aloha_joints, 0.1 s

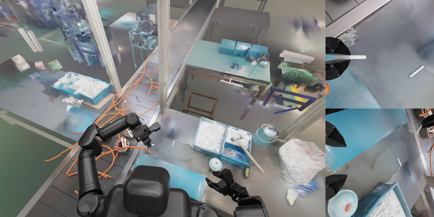R joints 76 -29 -72 -155 -44 37 46, 225 -336 155, 54 45 -71, 64 -77 0, 51. L joints 94 151 102 -86 133 88 51, 427 70 112, 8 -14 -99, -81 -59 2, 7. Camera -53 -64 1149, 62 4 -78, 7 -100 0
[1.643, 2.629, 1.778, -1.507, 2.323, 1.530, 0.897, 0.07, 1.325, -0.515, -1.256, -2.711, -0.769, 0.653, 0.812, 0.55]

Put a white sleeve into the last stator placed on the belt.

[1.359, 2.605, 1.491, -1.570, 1.850, 1.559, 0.191, 0.00, 1.325, -0.515, -1.256, -2.711, -0.769, 0.653, 0.812, 0.55]
